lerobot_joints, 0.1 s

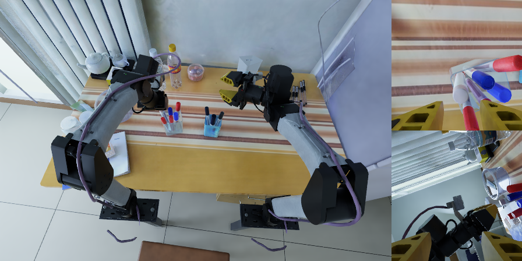R joints 11 83 60 5 -51 92, 372 -58 287, 44 88 -19, -34 -4 -94, 43. L joints -13 90 81 -59 3 -14, 352 174 179, 35 -13 -93, 0 -99 14, 32. Camera -91 18 826, 47 1 -88, 5 -100 1
{"right_j1.pos": 10.8, "right_j2.pos": 83.0, "right_j3.pos": 60.2, "right_j4.pos": 4.7, "right_j5.pos": -51.3, "right_j6.pos": 92.4, "right_grip.pos": 46, "left_j1.pos": -12.5, "left_j2.pos": 90.5, "left_j3.pos": 81.1, "left_j4.pos": -58.8, "left_j5.pos": 2.8, "left_j6.pos": -14.3, "left_grip.pos": 34}

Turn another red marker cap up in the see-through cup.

{"right_j1.pos": 10.8, "right_j2.pos": 83.0, "right_j3.pos": 60.2, "right_j4.pos": 4.7, "right_j5.pos": -51.3, "right_j6.pos": 92.4, "right_grip.pos": 46, "left_j1.pos": -13.4, "left_j2.pos": 92.3, "left_j3.pos": 77.2, "left_j4.pos": -52.7, "left_j5.pos": 2.3, "left_j6.pos": -16.6, "left_grip.pos": 35}
